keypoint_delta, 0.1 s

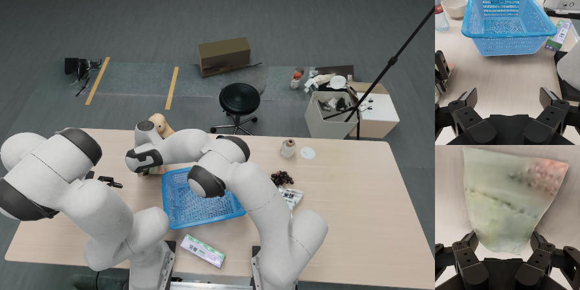R -383 1117 586, -26 96 -8, 32 1 -95, 71. L -427 1007 389, 79 61 2, 7 -6 -100, 85. Camera 1143, -1 84 54, 100 1 0

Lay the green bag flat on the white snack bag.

R504418496513502469494499524 L500500500
